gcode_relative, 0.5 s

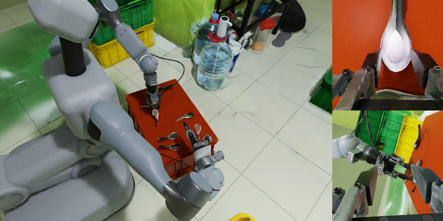R 366 -202 405, 23 97 -2, 33 -10 -94, 45. L 327 46 281, -13 -35 -93, -95 32 1, 36. Camera -52 -659 1318, 33 51 -79, 84 -55 0

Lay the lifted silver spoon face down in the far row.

T1 G91 G1 X3.7 Y-9.6 Z12.1 A13.5 B-4.4 C0.8 S44.4
T2 G91 G1 X12.6 Y-13.8 Z23.6 A0.1 B0.1 C-0.1 S27.7
